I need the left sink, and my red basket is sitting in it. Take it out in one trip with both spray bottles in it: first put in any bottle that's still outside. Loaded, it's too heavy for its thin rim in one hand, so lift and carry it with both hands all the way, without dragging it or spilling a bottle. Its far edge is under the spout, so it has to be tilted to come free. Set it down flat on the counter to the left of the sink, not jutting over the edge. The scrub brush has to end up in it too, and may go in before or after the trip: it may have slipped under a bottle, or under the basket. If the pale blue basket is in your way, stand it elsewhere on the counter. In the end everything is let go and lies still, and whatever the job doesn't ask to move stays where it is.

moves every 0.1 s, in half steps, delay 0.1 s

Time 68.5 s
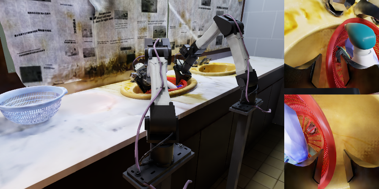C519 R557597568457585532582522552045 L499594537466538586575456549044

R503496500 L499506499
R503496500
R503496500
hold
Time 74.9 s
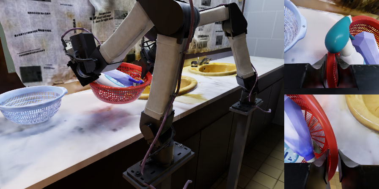C519 R494563472446578531578533552018 L437558442460528587579463548016

R447536488499508516490 L480500506520514531490
R473540502502506510490 L502510513517512522490
R483544503502506507490 L509516514514512517490
R489536506501504501490 L509508508509508511490
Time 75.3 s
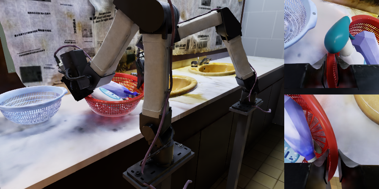C519 R494575469449580530580532551018 L436573440462531587579461548016

R493528507503504497490 L510500504506506506490
R504532510504502490490 L513508495498502496490
R520542511505500483490 L518528490491498486490
R519542512505500483490 L518526490491498486490
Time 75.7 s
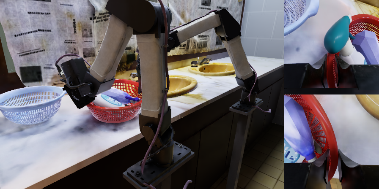C519 R494578468450582529580531551018 L437577439463534586578461549016

R517540511505500483490 L517524491493498487490
R517540511507500484490 L517522491494498486490
R517540511507500484490 L517522491494498486490
R519540512507500484490 L517522491494498486490
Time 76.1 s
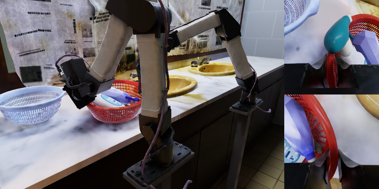C519 R494578468450582529580531551018 L437577439463535586578461549016

R519540512507500484490 L517522491495498487490
R519540512507500484490 L517522491495498487490
R519540512507500484490 L517522491495498487490
R519540512507500484490 L517522491495498487490
R517540511507500484490 L517522491495498487490
R517538511507500484490 L517520491495498487490
R516536512505500486490 L517520491495498487490
R514536511505500486490 L515520493495498487490
R514536511505500486490 L515518493494498489490
R514536511505500486490 L515518493496498490490
R514536511505500486490 L515518493496498490490
R514536511505500486490 L515518493496498490490
R514534511507500487490 L515518493497498489490
R514534511507500487490 L515518493497500489490
R514534511505500486490 L515518493497500489490
R514534511505500486490 L515518493495498487490
R514534511505500486490 L515518493497500489490
R514534511507500487490 L515516493497500489490
R516534510505500486527 L515516493497500489528
R514534511505500486527 L515516493497500489528
R514532508504502487523 L514518494497498489524
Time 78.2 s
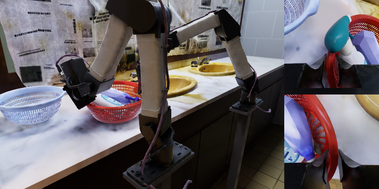C519 R497582469455584531581523554043 L438578438464536586579462549042

R501502501497506500500 L513512495500496486500
R493480499495510509500 L511512497500494486500
R493480499495510509500 L511512497500494486500
R493480499495510509500 L511510497500494486500
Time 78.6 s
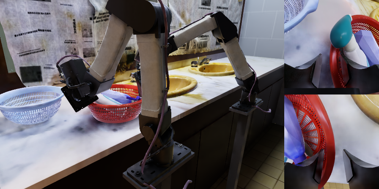C519 R498585470458585531581520556044 L438579438464537586579462549043

R493480499495510509500 L511512497500494486500
R493480499495510509500 L511510497500494486500
R493480499495510509500 L511512497500494486500
R493480499495510509500 L511510497500494486500
R493480499495510509500 L511510497500494486500
R493482499495510509500 L511510497500494486500
R494482497496508507500 L511510497500494486500
R494482497496504507500 L511510497500494486500
R494482497497502506500 L510510496500494489500
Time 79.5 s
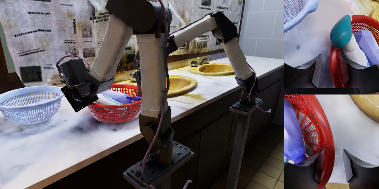C519 R498585470458585532582521553044 L438579438465537586578462549043

R494482497497502506500 L507508496500494489500
R494482497497502506500 L507506496500496492500
R494482497497502506500 L506506497500496494500
R494482497497502506500 L504506496500496494500
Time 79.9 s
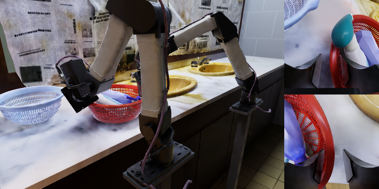C519 R498585470458585532582521553044 L438579438465538586577460550043

R493482496497502506500 L504506496
R494484497497500506500 L506506497
R494484497 L506504497
R494484497 L504504496
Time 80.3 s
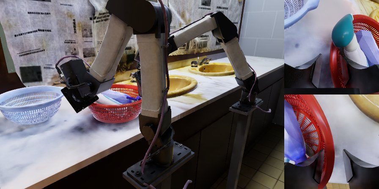C519 R498585470458585532583521552044 L438579438465538586577459550043

R494484497 L504504496
R494484497 L503504497
R494484497 L503504497
R494486497 L503504497
R496490496 L503504497
R496496496 L503504497
R497498497 L503504497
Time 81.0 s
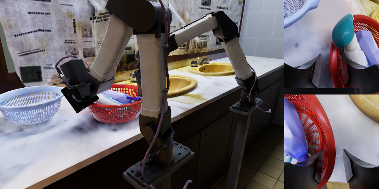C519 R497583470457584532582523552044 L438579438464538585576459550043

R497498497 L503504497
R497498497 L503504497
R497498497
R497498497
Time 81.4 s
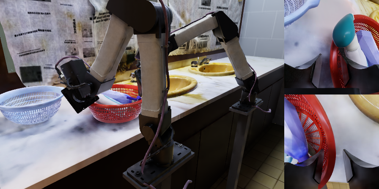C519 R497583470457584532582523552044 L439579438464538585575458551043

R497498497
R497498497
R496498496
R494498497
R520460497498500496500 L510476487496504496500
R542424496498500490500 L519452471494506492500
R555398497498500487500 L526432461493508490500
R552384495500502489500 L519412463497510494500
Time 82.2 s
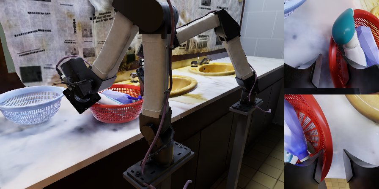C519 R501576470459585532583521552044 L444579433468546582571454553043

R529372489499500499500 L484360471509506514500
R510366484499500507500 L454314475519502532500
R498422484 L452350490519502532500
R497476486500498497500 L462408502513504524500
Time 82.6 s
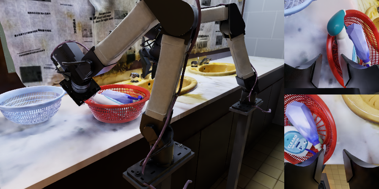C519 R501555470453582531582527551044 L442563426465544582571456554043

R505516486501498490500 L479456510509506514500
R503522486501498490500 L478466512507506513500
R500520486500498492500 L473458513509504517500
R497518486501498493500 L473454513510504518500
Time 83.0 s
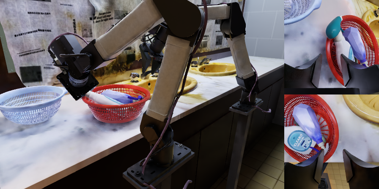C519 R502555470454583532582527551044 L443564426467546582571454554043

R497518486501498493500 L472452512510504518500
R497518486501498493500 L472452515510504518500
R497518486501498493500 L472452515510504518500
R497518486501498493500 L471452513510504518500
R495520487501498493500 L471452513510504518500
R497520492501500493500 L471452513510504518500
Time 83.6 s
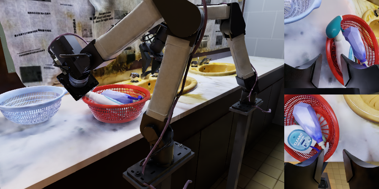C519 R501555469454583531582526551044 L443564426467546582571454554043

R500514497 L471452513512504520500
R501506501 L471452513512504520500
L471452513510504521500
L469452512509502520500
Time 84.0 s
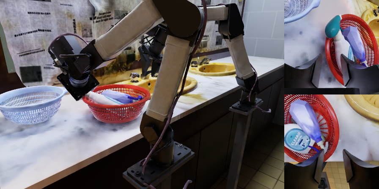C519 R502556468456584531582524551044 L443564426468546583571454553043

L468452511509502520500
L468452511509502520500
L469452512509502520500
L469452512509502520500
L468452511509502520500
L469452512509502520500
L469452512509502520500
R500500500 L500500500500500500500
R500500500
hold
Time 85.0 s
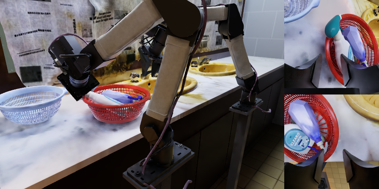C519 R502557468457585532583523551044 L444565426469547583570453553043

L492492503
L487486505503500508500
L487486505503500508500
L492488503503500506500
L496496502500500503500
L500500500500500500500
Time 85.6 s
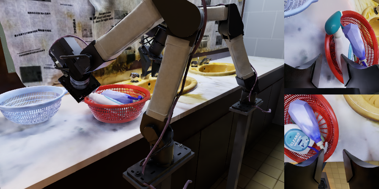C519 R502557468457584532583523551044 L445566426469548582569452554043

hold
L496496502
L492492503
L492490503503500506500
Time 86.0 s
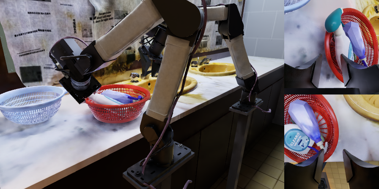C519 R502557468457584532583523551044 L446567425471549582568451554043

L492490503503500506500
L492490503503500506500
L490490504503500506500
L490488504502500507500
L490490504503500506500
L490488504503500506500
L490488504502500507500
L490488504502500507500
L490488504502500507500
L489488503502500507500
L489488503503500508500
L489488503503500508500
L489488503503500508500
L489488503502500507500
L490488504503500508500
L489488503503500508500
L489488503503500508500
L490488504503500508500
L490488504503500508500
L489488503503500508500
L489488503503500508500
L489488503503500508500
L489488503503500508500
L489488503503500508500
L489488503503500508500
L490488504502500507500
L490488504503500506500
L492490503
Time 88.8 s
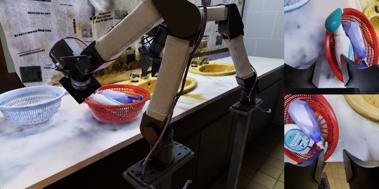C519 R502557468457584532583523551044 L446567425470549582569451554043

L492490503
L494492503
L494492503
L494492503
L494492503
L494492503
L494492503
L494492503
L494492503
L494492503
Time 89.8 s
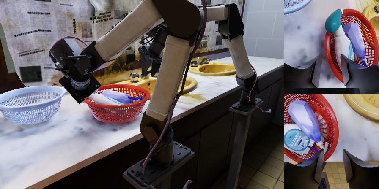C519 R502557468457584532583523551044 L445566425470548582569452554043

L496494502
L496494502
L496496502
L499496501
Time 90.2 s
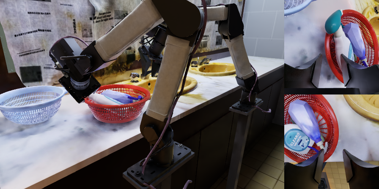C519 R502557468457584532583523551044 L445566425469548582570452554043

L499496501
L499496501
L499496501
L499496501
L499496501
L499496501
L499496501
L499496501
L499496501
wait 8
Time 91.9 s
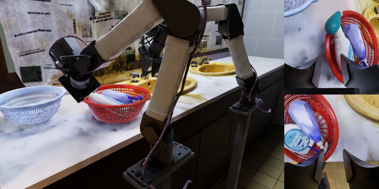C519 R502557468457584532583523551044 L445566426469548582570452554043

hold
hold
hold
hold
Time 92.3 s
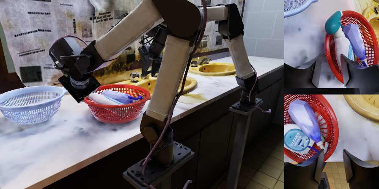C519 R502557468457584532583523551044 L445566426469548582570452554043

done
